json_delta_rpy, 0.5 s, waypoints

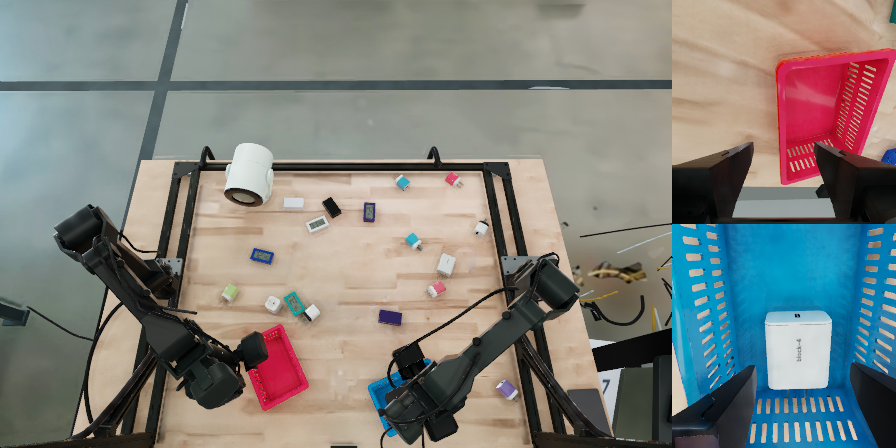R -249 -166 59, 0 -1 -100, 92 38 0, 49. L -210 222 84, -10 -36 -93, 42 -86 29, 53. Camera -292 21 1027, 43 0 -91, 0 -100 0

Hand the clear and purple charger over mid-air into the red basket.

{"right": {"position": {"x": 0.6, "y": -0.1, "z": 29.9}, "rotation": {"roll": 0.4, "pitch": 0.0, "yaw": -0.1}, "grip": 0.68}, "left": {"rotation": {"roll": 0.0, "pitch": 0.1, "yaw": 0.0}, "grip": 0.67}}
